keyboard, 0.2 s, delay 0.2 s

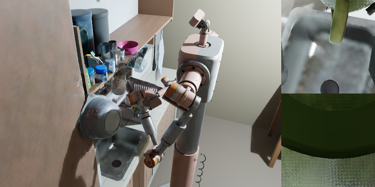R -26 1026 1340, -84 22 -50, -55 -34 77, 68. L -39 960 1250, -17 78 60, 95 29 -11, 45. Camera 1452, 0 56 83, 100 0 0

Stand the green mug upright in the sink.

R> a1 r3 x18 L> d3 r11 w11 q1 x1
